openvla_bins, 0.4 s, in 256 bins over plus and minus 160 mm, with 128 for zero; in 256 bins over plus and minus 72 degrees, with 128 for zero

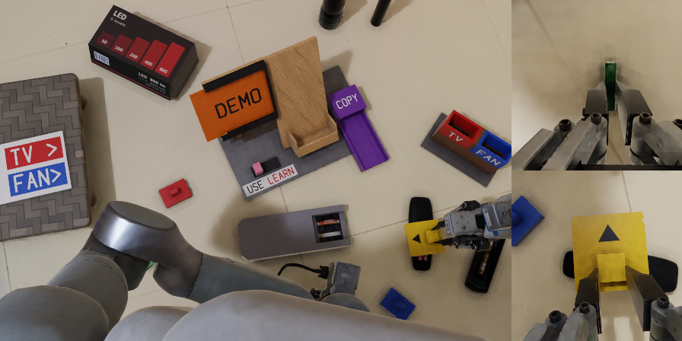R 361 130 1092, -40 28 87, -14 -96 24, 24. L 148 262 1145, 4 8 100, 98 20 -5, 9. Camera 1190, 0 -25 -97

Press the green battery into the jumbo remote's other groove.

128 128 128 128 128 128 0 129 117 108 129 128 129 0
